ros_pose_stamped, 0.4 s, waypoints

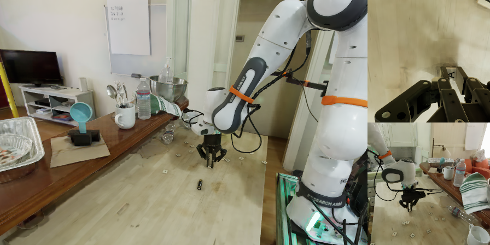R 380 -94 17, -2 0 -100, -100 0 2, 17. Camera 224 637 525, 34 -86 -39, -92 -39 4
pose: {position: {x: 0.3804, y: -0.0942, z: 0.0172}, orientation: {x: 0.707, y: -0.707, z: -0.009, w: 0.008}}
gripper: {position: 0.0173}

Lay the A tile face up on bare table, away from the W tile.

pose: {position: {x: 0.3853, y: -0.0945, z: 0.0159}, orientation: {x: 0.706, y: -0.708, z: 0.000, w: 0.002}}
gripper: {position: 0.0000}
